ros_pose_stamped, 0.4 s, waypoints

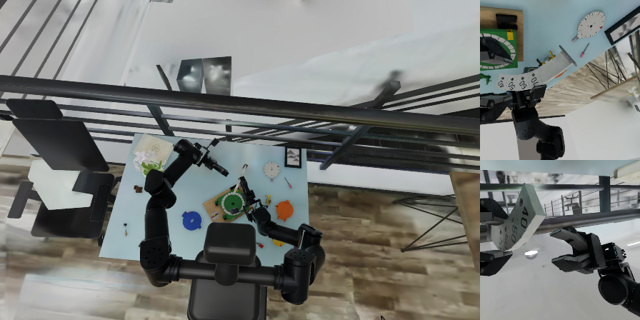R 444 -25 200, 87 45 20, -14 -17 98, 34. L 464 68 233, -37 -84 -40, -50 -19 85, 42. Camera 72 -22 1427, 37 1 -93, 8 -100 2
right_pose: {position: {x: 0.4444, y: -0.0252, z: 0.2002}, orientation: {x: 0.351, y: 0.524, z: 0.678, w: 0.377}}
right_gripper: {position: 0.0341}
left_pose: {position: {x: 0.4635, y: 0.0678, z: 0.2334}, orientation: {x: 0.771, y: -0.328, z: -0.009, w: 0.546}}
left_gripper: {position: 0.0422}

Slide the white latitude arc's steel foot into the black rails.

right_pose: {position: {x: 0.4493, y: -0.0322, z: 0.1733}, orientation: {x: 0.625, y: 0.462, z: 0.586, w: 0.230}}
right_gripper: {position: 0.0000}
left_pose: {position: {x: 0.4674, y: 0.1198, z: 0.2137}, orientation: {x: 0.824, y: -0.374, z: -0.055, w: 0.422}}
left_gripper: {position: 0.0433}
